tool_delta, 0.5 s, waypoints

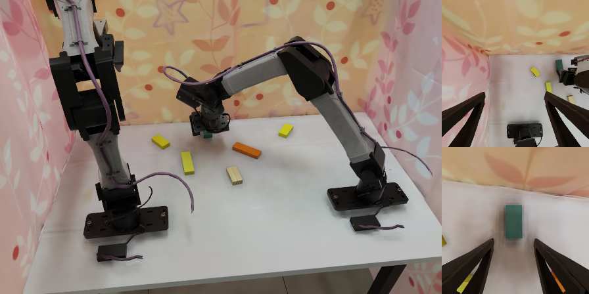R -39 695 906, -9 87 49, 98 -3 22, 61. L -307 427 818, -5 89 46, 99 0 11, 90. Camera 731, 0 64 77, 100 0 0

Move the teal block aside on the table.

R505498527503500500499
